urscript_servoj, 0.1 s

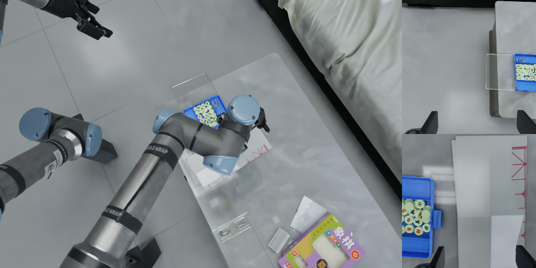R joints -53 -111 -91 -69 90 34, 570 -44 156, -1 0 -100, 5 -100 0, 80. L joints -43 -53 -110 -86 70 41, 370 371 423, 48 1 -88, 3 -100 1, 88. Camera 393 -162 984, 11 21 -97, 88 -47 0
servoj([-0.9259, -1.9294, -1.5839, -1.2059, 1.5719, 0.5930]) # right
rq_move(21) # right
servoj([-0.7555, -0.9172, -1.9237, -1.5041, 1.2234, 0.7176]) # left
rq_move(0) # left

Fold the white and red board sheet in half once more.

servoj([-0.9657, -1.8402, -1.5249, -1.3477, 1.5777, 0.5532]) # right
rq_move(1) # right
